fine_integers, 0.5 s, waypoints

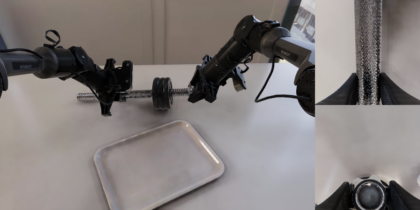R 535 -113 59, 18 51 -84, -98 9 -16, 46. L 561 99 34, 50 -34 -80, -84 4 -55, 25. Camera -2 -16 460, 77 1 -64, 0 -100 -2
53461,-11311,5930,-18008,18933,3414,4553,56131,9871,3399,-18517,21357,-9210,2465

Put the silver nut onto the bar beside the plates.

53924,-12637,5764,-17964,19116,3569,2999,56127,9867,3399,-18513,21242,-9308,0
